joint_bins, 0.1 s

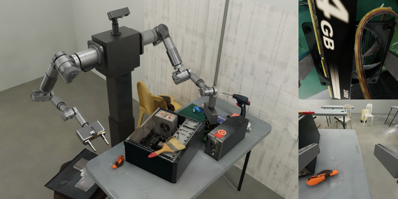R joints 62 -74 -76 -119 27 24 -6, 381 -429 185, 94 -3 -33, -2 -100 1, 80. L joints -130 -92 120 -59 -18 96 -85, 602 328 63, -1 0 -100, 86 -51 -1, 74. Camera 1502 -1046 1374, -61 55 -56, 67 74 0

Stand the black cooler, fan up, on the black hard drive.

128 128 128 128 128 128 128 255 122 124 129 140 128 123 129 197
